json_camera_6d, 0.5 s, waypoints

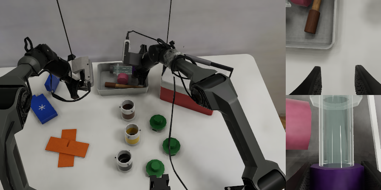R -32 -101 1161, -40 19 90, 7 -97 24, 46. L -202 -41 1020, 42 32 85, 17 89 -43, 31. Camera 919, 0 -59 -81
{"right": {"position": [-0.032, -0.101, 1.161], "rotation": [-0.915, -0.156, -0.371, 0.069, -0.969, 0.237], "gripper": 0.046}, "left": {"position": [-0.202, -0.041, 1.020], "rotation": [0.890, -0.325, -0.321, 0.171, 0.889, -0.426], "gripper": 0.031}}

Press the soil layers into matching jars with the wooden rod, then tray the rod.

{"right": {"position": [-0.036, -0.095, 1.165], "rotation": [-0.911, -0.165, -0.379, 0.077, -0.968, 0.237], "gripper": 0.000}, "left": {"position": [-0.202, -0.041, 1.020], "rotation": [0.889, -0.325, -0.321, 0.171, 0.889, -0.426], "gripper": 0.032}}
